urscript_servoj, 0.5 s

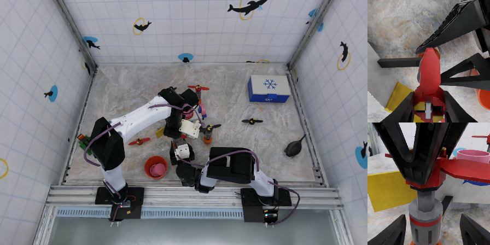R joints 80 125 40 75 65 8, 220 62 80, 96 26 -6, 26 -97 2, 52. L joints -47 103 89 -76 -1 58, 229 70 138, 1 1 -100, -97 24 0, 27. Camera -172 14 950, 49 2 -87, 1 -100 -2
servoj([1.3999, 2.1755, 0.7067, 1.3152, 1.1325, 0.1310]) # right
rq_move(113) # right
servoj([-0.8167, 1.7942, 1.5555, -1.3341, -0.0129, 1.0141]) # left
rq_move(179) # left

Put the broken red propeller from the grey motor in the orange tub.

servoj([1.3952, 2.2111, 0.7280, 1.3497, 1.1150, 0.1160]) # right
rq_move(112) # right
servoj([-0.8147, 1.7943, 1.5555, -1.3348, -0.0116, 1.0135]) # left
rq_move(255) # left
